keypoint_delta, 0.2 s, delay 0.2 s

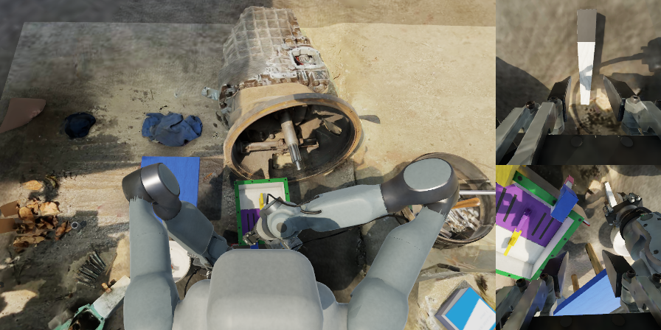R -8 1264 268, -34 94 7, -68 -20 -71, 40. L -131 1539 174, -5 99 -14, 30 15 94, 37. Camera 1583, -1 93 38, 100 1 0

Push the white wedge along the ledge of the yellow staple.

R500500500497499497503500503 L499510498498500497501501505
